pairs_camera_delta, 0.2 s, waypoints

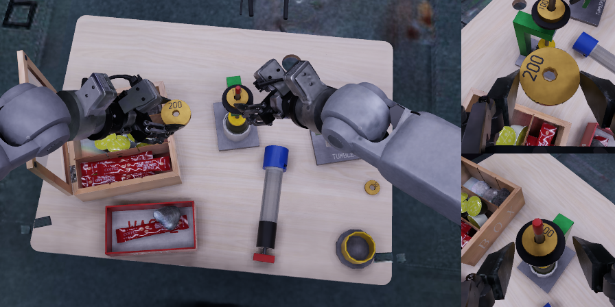R 32 -113 1003, -51 -20 84, 65 -73 22, 59. L -106 -74 970, 58 -10 81, 49 83 -25, 56. Camera 1165, 0 -29 -96

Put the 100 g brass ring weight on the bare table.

R: position x=-5 y=+3 z=+12 rotation rx=-0.2 ry=+0.0 rz=-0.1 grip=+1 | L: position x=+0 y=+0 z=+0 rotation rx=+0.0 ry=+0.1 rz=-0.1 grip=-41
